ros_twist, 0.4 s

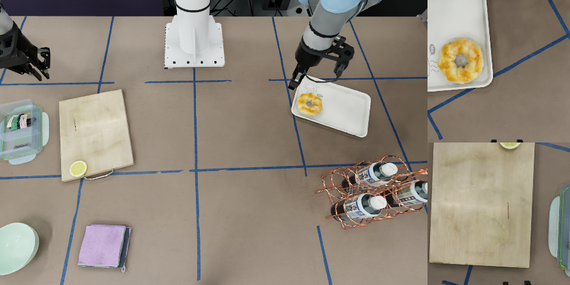R 328 -480 205, 0 0 -100, 28 -96 0, 20. L 384 318 205, 0 1 -100, 86 -51 0, 24. Camera 853 1 810, -41 6 -91, 6 100 4

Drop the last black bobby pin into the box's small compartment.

right_twist: {linear: {x: 0.102, y: 0.030, z: -0.208}, angular: {x: 0.00, y: 0.00, z: 0.00}}
right_gripper: {position: 0.020}
left_twist: {linear: {x: 0.000, y: 0.000, z: 0.000}, angular: {x: 0.00, y: 0.00, z: 0.00}}
left_gripper: {position: 0.024}
